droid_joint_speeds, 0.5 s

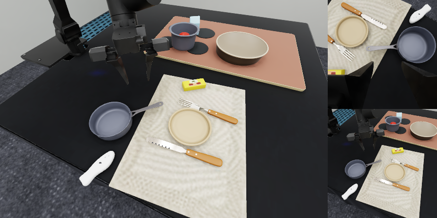R joints -14 113 94 -51 16 40, 432 -155 113, 27 -35 -90, -83 -55 -3, 54. Camera 621 -394 374, -25 53 -81, 92 40 -2

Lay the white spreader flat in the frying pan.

[-0.39, 0.44, 0.45, -0.01, 0.22, 0.36, 0.38]
